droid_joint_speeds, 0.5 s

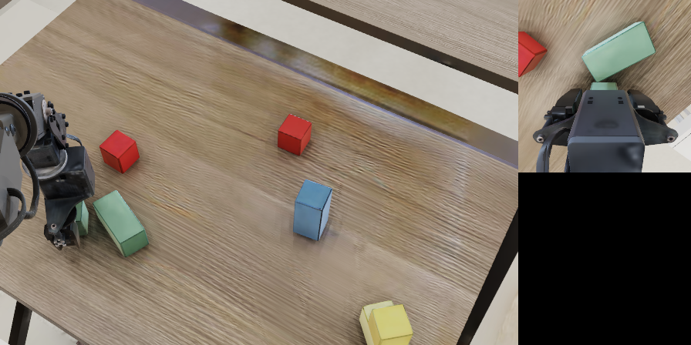R joints 40 9 32 0 47 93, 214 180 22, 1 1 -100, -79 -61 -1, 49. Camera 14 -165 585, 50 30 -81, 51 -86 0

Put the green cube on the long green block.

[0.00, -0.01, 0.02, 0.00, -0.03, 0.01, 0.69]
